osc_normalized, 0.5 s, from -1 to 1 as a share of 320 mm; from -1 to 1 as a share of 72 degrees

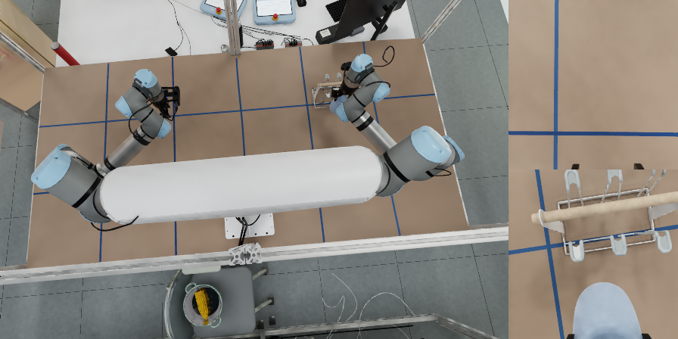R 485 -517 278, -1 -1 -100, -16 -99 1, 62. L 490 346 303, 0 0 -100, -100 1 0, 50. Camera -160 -26 1645, 23 -2 -97, -9 -100 -1

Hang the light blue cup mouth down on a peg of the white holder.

[0.141, -0.064, -0.016, 0.000, -0.003, 0.060, 0.51, 0.000, 0.000, 0.000, 0.000, 0.000, 0.000, -0.15]
